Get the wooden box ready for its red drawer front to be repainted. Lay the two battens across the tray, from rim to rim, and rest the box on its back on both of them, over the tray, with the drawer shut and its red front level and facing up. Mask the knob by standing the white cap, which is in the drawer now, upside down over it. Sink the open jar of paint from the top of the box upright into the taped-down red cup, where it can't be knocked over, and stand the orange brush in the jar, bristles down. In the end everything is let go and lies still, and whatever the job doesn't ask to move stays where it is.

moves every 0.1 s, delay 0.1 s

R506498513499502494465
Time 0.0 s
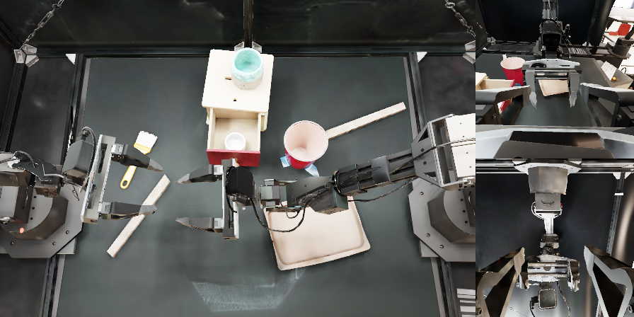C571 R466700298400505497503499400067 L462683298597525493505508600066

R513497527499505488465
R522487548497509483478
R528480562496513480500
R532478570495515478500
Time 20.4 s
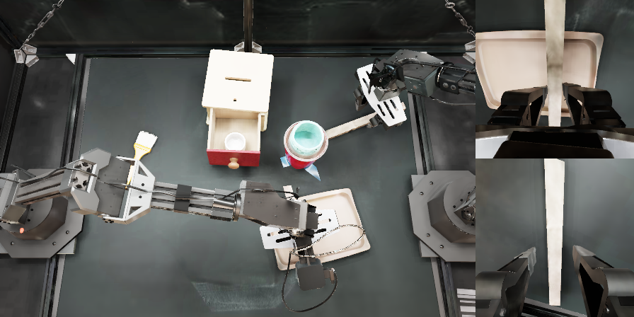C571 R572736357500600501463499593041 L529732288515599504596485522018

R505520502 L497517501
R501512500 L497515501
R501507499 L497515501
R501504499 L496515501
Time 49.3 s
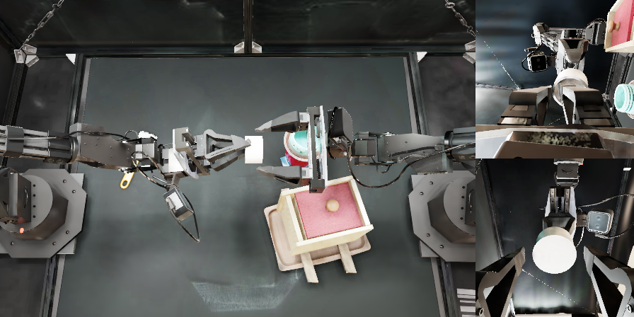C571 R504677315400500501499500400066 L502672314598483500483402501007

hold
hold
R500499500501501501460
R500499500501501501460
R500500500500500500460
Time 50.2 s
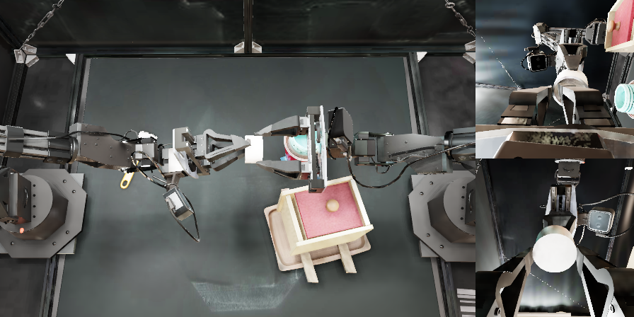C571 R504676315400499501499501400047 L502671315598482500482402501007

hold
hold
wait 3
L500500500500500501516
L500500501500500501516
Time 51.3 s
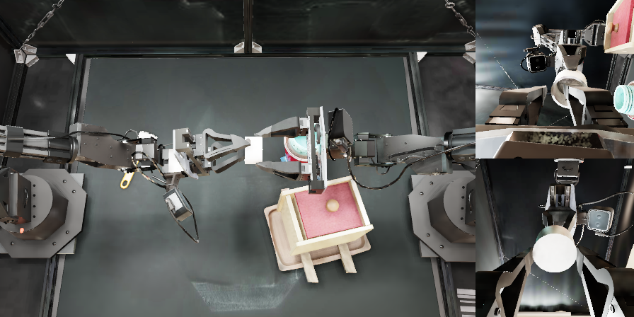C571 R504676315400499501499501400047 L502672314599483499483401501021

L499500502
R512501499501501497490 L485500502
R524502498502502494490 L471500501500500501500
R530502492504503486490 L464508505504498511500
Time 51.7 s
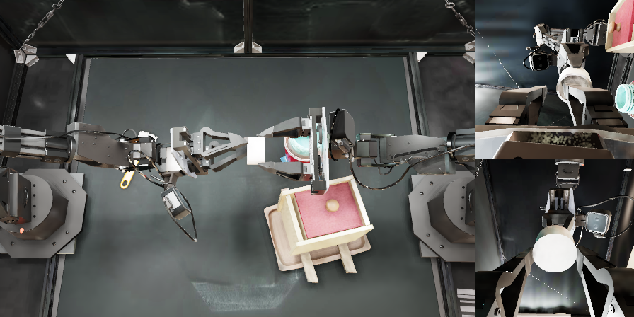C571 R506677315400501502498502400047 L500670315598482499482402501021

R531504486506504480490 L465517509509496521500
R529505481506502475490 L465533513512493531500
R528505480504501473490 L465544514514492536500
R526501483504501471490 L458556513514491539500
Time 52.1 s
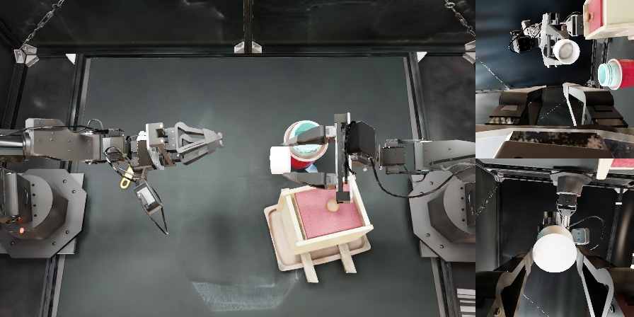C571 R517679310404526506496510401047 L488674318600505504506401490021

R525498484503500471490 L451563512514491539500
R525498483502498468490 L446567509512492538500
R525498482501497466490 L444568505511495538500
R526500481500496461490 L443568503510497537500
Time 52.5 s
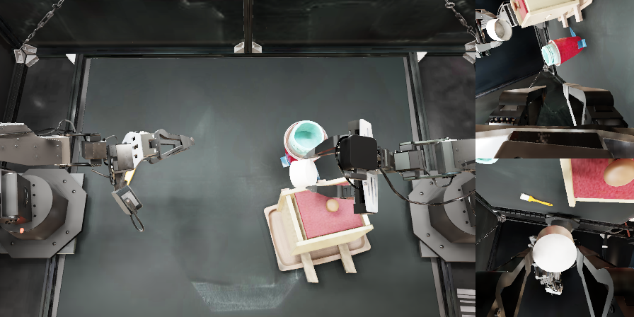C571 R527680304420560507502515401047 L472692323587545519549415479021

R526503481500495458490 L442567503508497536500
R524507482500493457490 L442566502509499537500
R522509483499493458490 L441565502510500538500
R518509487498494463490 L445560501510502537500
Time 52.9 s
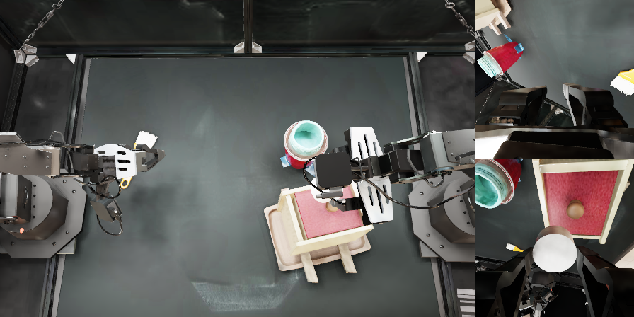C571 R536682298460592504516511402047 L453711324562573529579444475021

R514508489498495469490 L448556501510503537500
R509506493498496478490 L456547501509504533500
R505503495499497485490 L460541501509505530500
R502500498499499493490 L469530501507505524500
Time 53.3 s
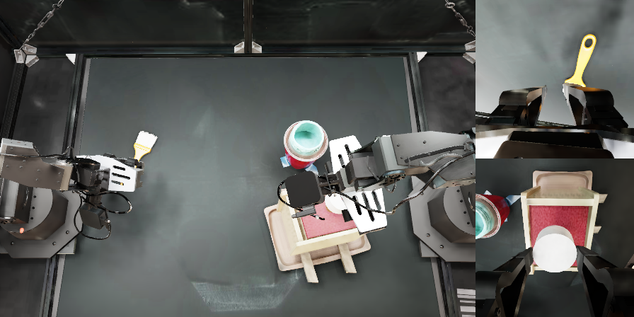C571 R542686294497600501525502403047 L438728325529589537594482469021

R500498500 L474523501506504519500
R498497501 L483515500504503512500
R498496501 L487511500502503508500
R498497501 L489508501502503506500
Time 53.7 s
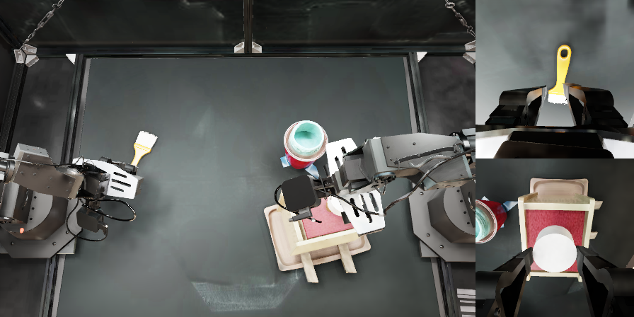C571 R542687294500600500526501403047 L434732325519590539594494468021

R498496501 L490508501501502506500
R498497501 L490508500501502506500
R499498501 L490508500501502506500
L492506501501502505500
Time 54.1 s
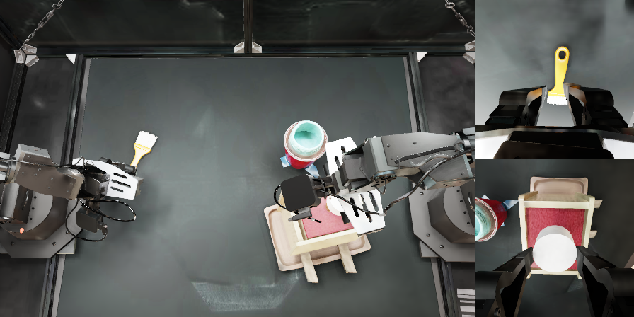C571 R542686294499600500526500403047 L433733325518590539594496467021

L495503500501502503500
L497502500
hold
hold
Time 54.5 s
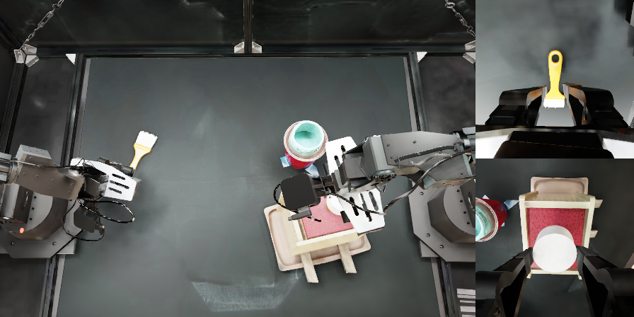C571 R542686294499600500526500403047 L431734325515590540594499466021

hold
R500510500 L500511500500500500521
R499519500 L501521500500500500521
R500526500 L500522499500500500512
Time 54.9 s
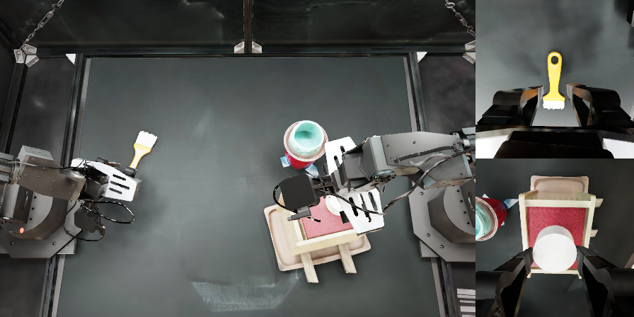C571 R541688294498600500526501403047 L431737325515590540594500466040

R500528500 L500517499
R499524500 L501509499
R499520500 L500504500
R500500500500500500490 L500500500500500500500
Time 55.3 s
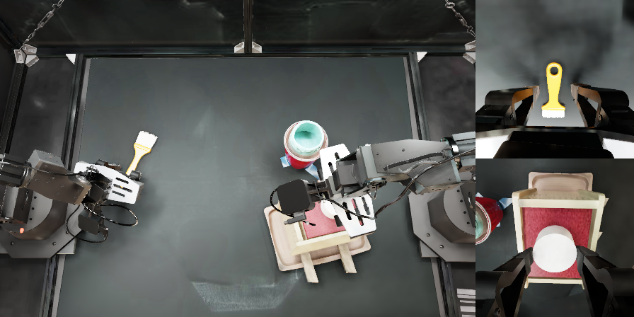C571 R540694294498600500526501403047 L431740325515590541594500466042

R500500500 L500500500
hold
hold
hold
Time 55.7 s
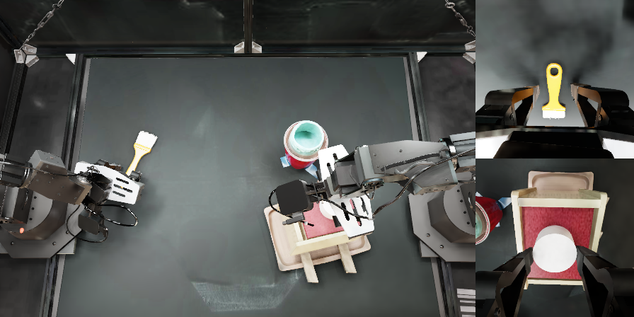C571 R540694294498600500526501403047 L431740325515590541594501465042

hold
R501504500 L500501500
R502507501500501498490 L501503499499499499500
R503508501 L501503499
R503508501 L502503499
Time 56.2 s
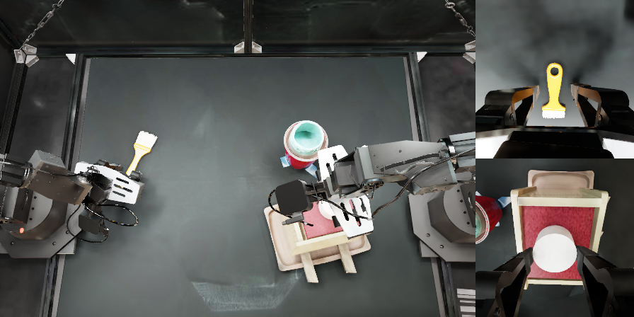C571 R540695294498600500525500403047 L431740325515590541594500465042

R502506500 L501503499
R503505500 L500504498
R503505500 L500503498
R503505500 L500503498
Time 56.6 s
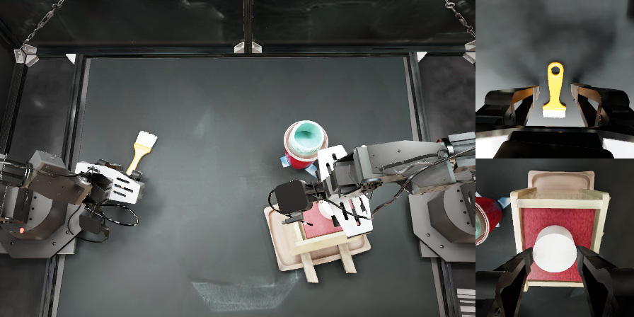C571 R540696294498600500525500403047 L432740325516590541594500466042

R503505500 L500503498
R502505500 L500503498
R503505500 L500503498
R503505500 L500503498
R502505500 L500503498
R502505500 L500503498
R502505500 L500503498
R502505500 L500503498
R503505500 L500503498
R503505500501500498514 L500503498498500500460
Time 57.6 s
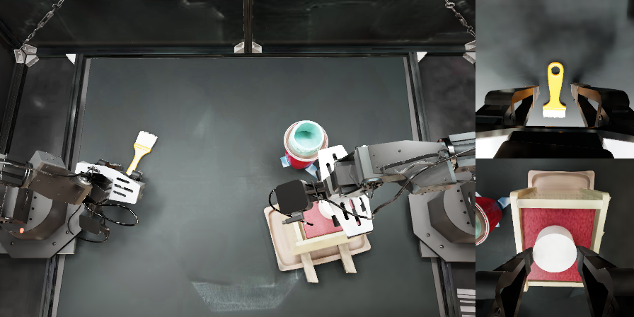C571 R540696294497600500525500403047 L432740325516590541594500466042

R503505500501500498514 L500503498498500500460
R500500500500500500512 L500500500500500500472
R500500500500500500500 L500500500500500500482
L500500500500500500482
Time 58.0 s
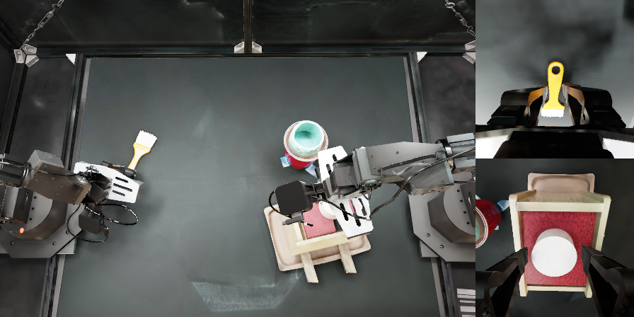C571 R541697295499600500525500403059 L431740325515590541594500467019

L500500500500500500482
hold
L500501500499502500514
L501502499498503499507
L501502500499502499505
hold
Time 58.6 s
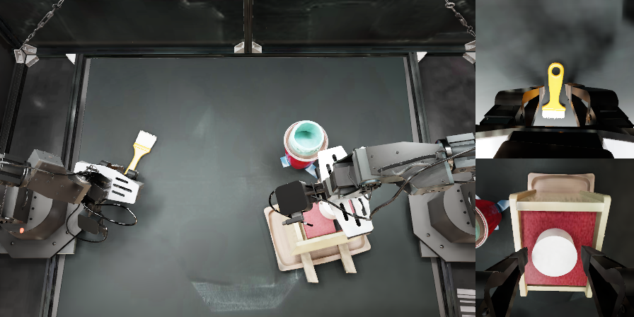C571 R541697295499600500525500403059 L431740325516590540594499465027

hold
hold
hold
L499501500500500500474
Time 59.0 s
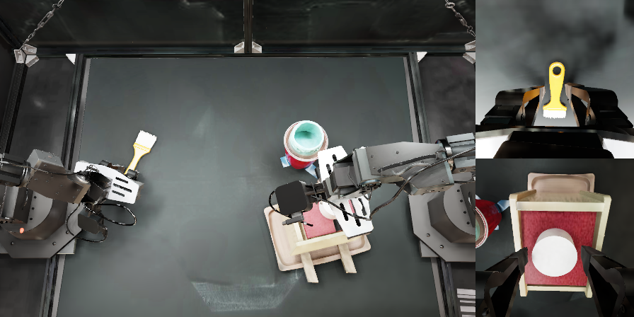C571 R541697295499600500525500403059 L431740325516590540593499464026

L499501500500500500474
L499500500499499500482
L500500500500500500482
L499501500500499500482
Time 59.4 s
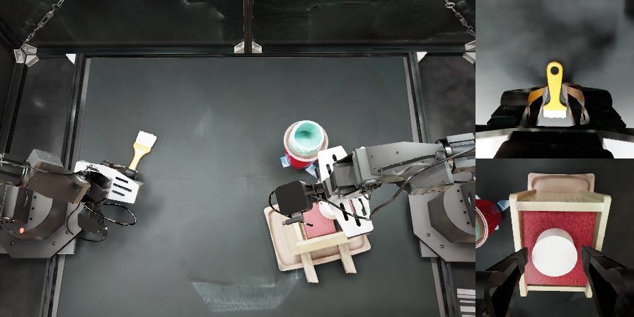C571 R541697295499600500525500403059 L431740325517590540593499464019

R501484500 L501487500
R502470500 L503473500
R517465501 L515458501496493501490
R532466500500499502500 L529449502492486500490
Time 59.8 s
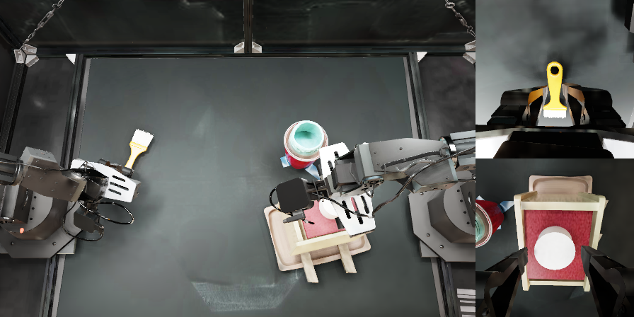C571 R542690295500600500525500403059 L431734325513591539594501466019

R539479500500499503500 L541448505487477500490
R540495499 L548449507484472501490
R532504499500498501500 L553451508480470500490
R523506499 L554452508477470499490
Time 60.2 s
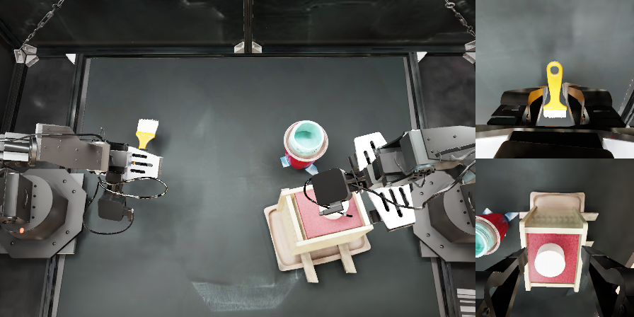C571 R553685296496600500525501403059 L443720327501596527600501492019

R512506499 L559451508473469495490
R505504498 L562450508470468492490
R502503498 L567447509467468486490
R501503498 L569445509465467482490
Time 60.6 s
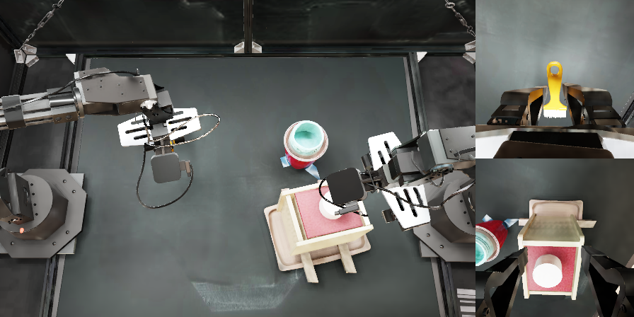C571 R558686296495600500526501403059 L465705330503599488593502536019

R501503498 L572444509465468477490
R501502498 L574444509466470474490
R501502499 L576445509470473471490
L577444510473475469490
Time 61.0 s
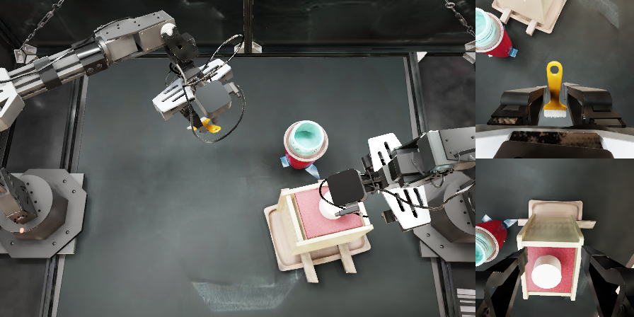C571 R558686296496600500526501403059 L485693334532586460575502566019

L572447510479479470490
L567449510483483472490
L556454508488487477490
L547459506492491481490
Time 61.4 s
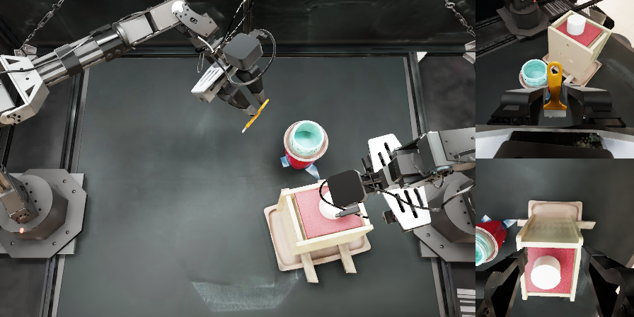C571 R558686295496600500526501404059 L511681338568557454555503583019

L534464503496494486490
L525468499497497489490
L515472495499499491490
L509475493501501493490
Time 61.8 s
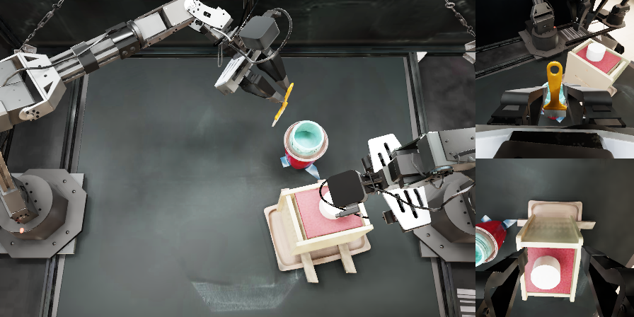C571 R558686295496600500527501404059 L519678341576548456549503587019

L505476493502501494490
L504476493502502495490
L504476493502501495490
L503477493502501495490
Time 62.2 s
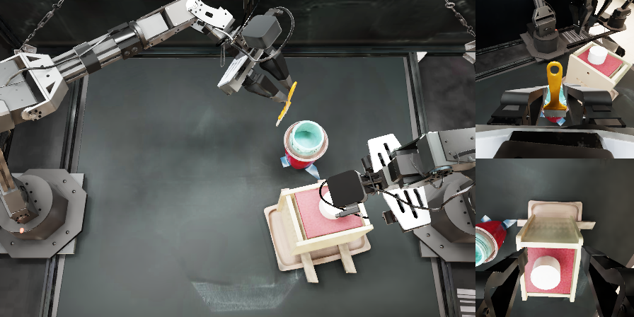C571 R558686295496600500527501404059 L520677342576547456549503587019

L502480493501501496490
L500481496501501496490
L499486499501500497490
L499492499
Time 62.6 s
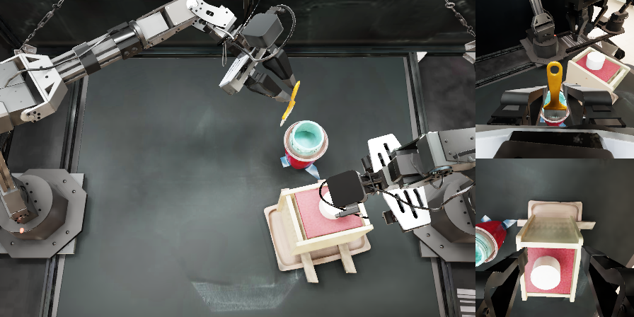C571 R558686295496600500527501404059 L521673340577545455550500587019

L499497500
hold
hold
hold
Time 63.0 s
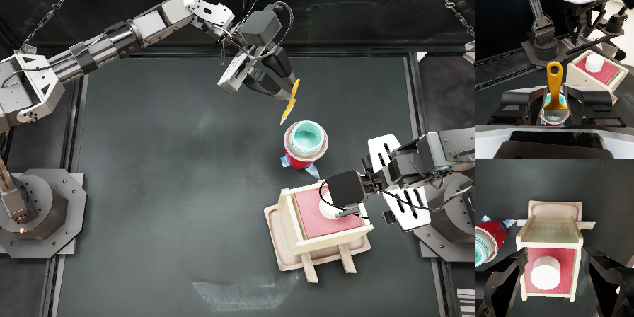C571 R558686295496600500527501404059 L521672340578545456550500587019

hold
L511504493
L522509487
L529514482
L531521481499501500490
L522526488
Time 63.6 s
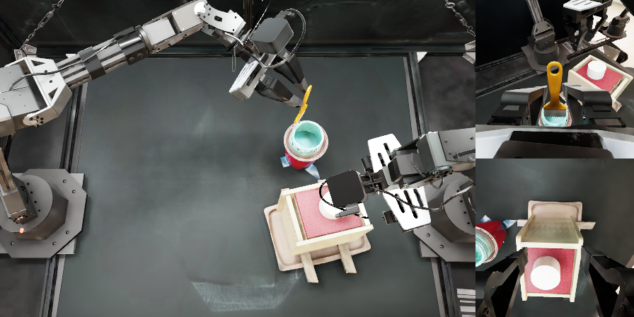C571 R558686295496600500527501404059 L527672335579543456550498587019

L514528495
L507530500
L503536501
L502543499499500504490
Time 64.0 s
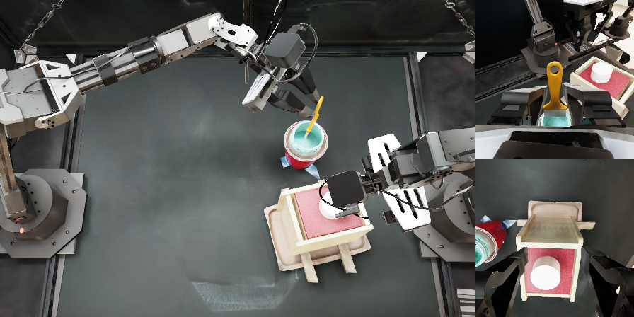C571 R558686295496600500527501404059 L532677333580542456550496587019

L502546498499500505490
L506544495500500506490
L509541493500501506490
L511535492500501505490
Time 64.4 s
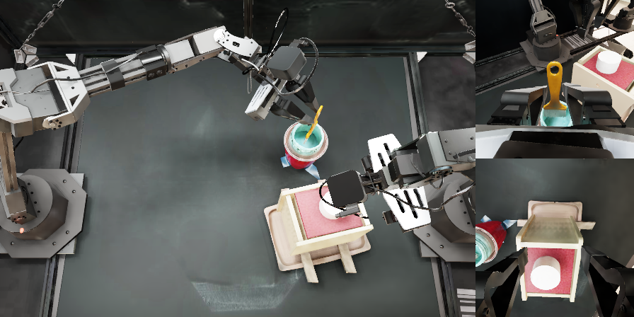C571 R558686295496600500527501404059 L533686333579544457549497587019

L511528492500501504490
L508518496
L505513498
L502511500
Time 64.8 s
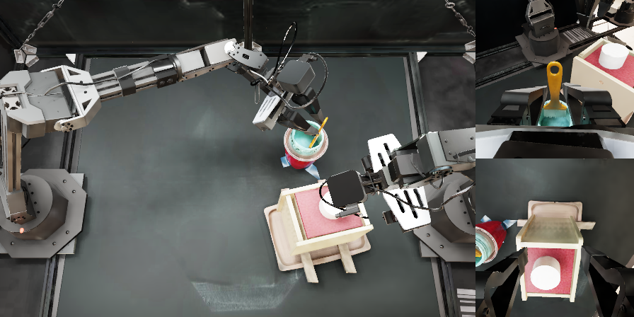C571 R558686295496600500527501404059 L536691331578546457550498587019

L502510500
L501511500
L501511500
L501508499
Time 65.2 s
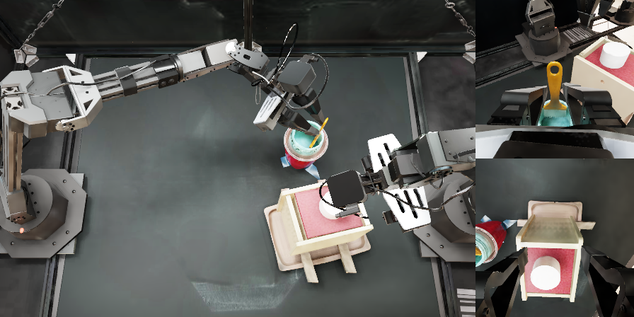C571 R558686295496600500527501404059 L536693331577546457550498587019

L501505499
L500502499
hold
hold
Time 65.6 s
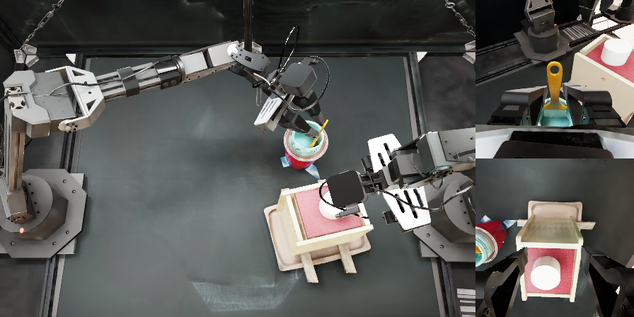C571 R558686295496600500527501404059 L536694331577547456550498587019

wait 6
L500500500500500500524
L500500500500500500524
L500500500500500500520
hold
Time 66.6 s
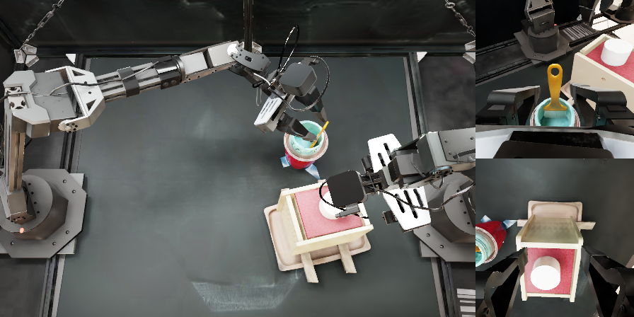C571 R558686295496600500527501404059 L536694331577547456550498587040

hold
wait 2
L492493505
L483486510
L470478513499499501500
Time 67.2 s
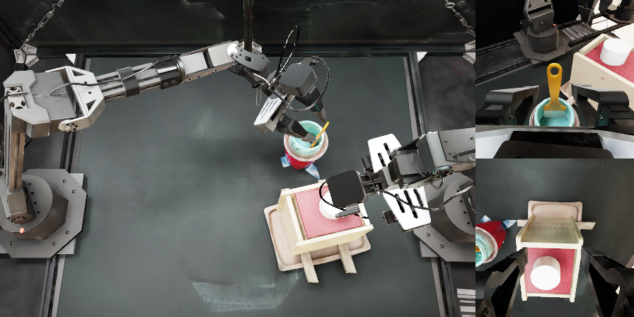C571 R558686295496600500527501404059 L536694331576547456551499586042

L461470517
L455474510499497502500
L453482501498497503500
L459492494498497503500
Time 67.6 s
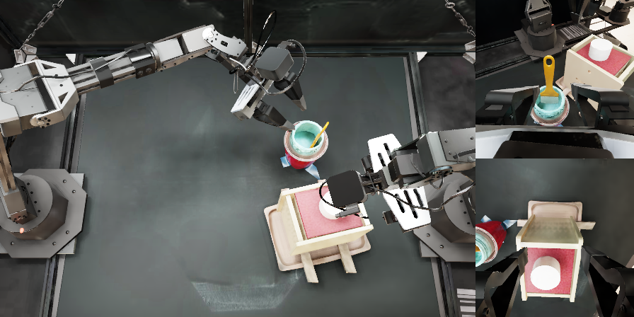C571 R558686295496600500527501404059 L524687334576548456549502587042

L464499494498498503500
L473502497498498503500
L480502500499498502500
L488500501
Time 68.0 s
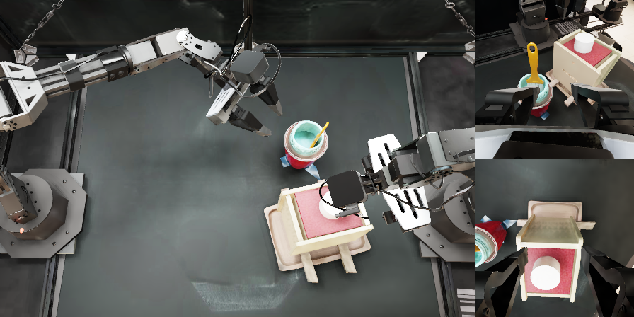C571 R558686295496600500527501404059 L513687331575550456548506588042

L493500503
L495500503
L495499503
L496499503
L496499503
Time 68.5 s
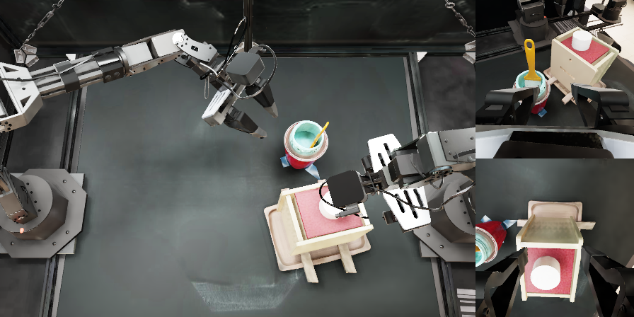C571 R558686295496600500527501404059 L512687330574550456547507588042

L497499503
L498499502
hold
hold
